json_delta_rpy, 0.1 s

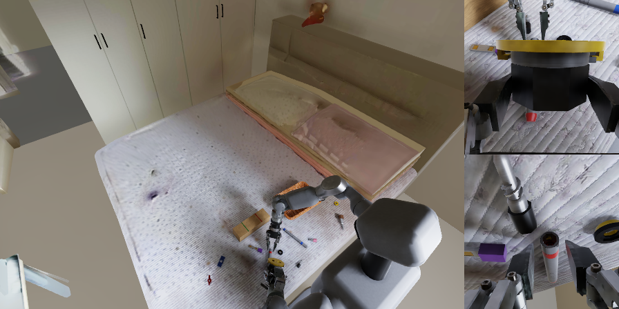R 391 -22 19, -40 48 -78, -76 -65 -1, 33. L 278 64 118, 54 -57 -62, -76 -65 -7, 64. Camera 41 520 1495, 56 -40 -73, -58 -81 0

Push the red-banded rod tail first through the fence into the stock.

{"right": {"position": {"x": -1.2, "y": 1.0, "z": -1.2}, "grip": 0.34}, "left": {"grip": 0.50}}
